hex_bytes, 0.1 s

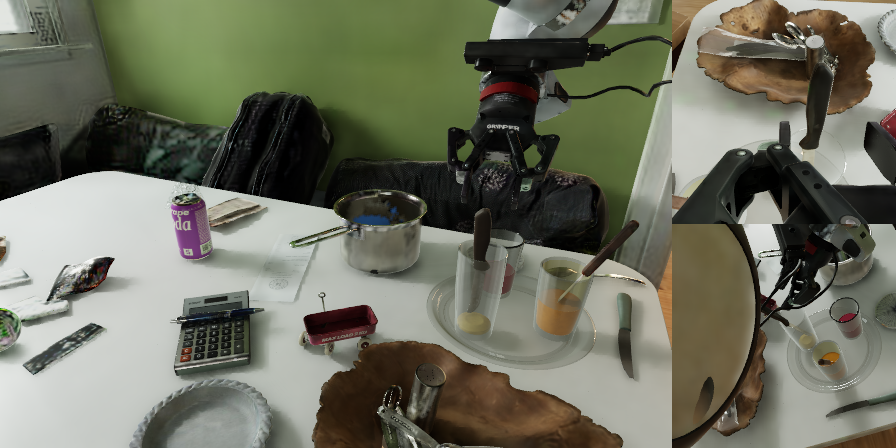R 189 215 519, -31 66 -68, -91 0 41, 58. Camera 428, -1 43 90, 100 3 0

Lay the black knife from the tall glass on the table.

80080080080080080056A
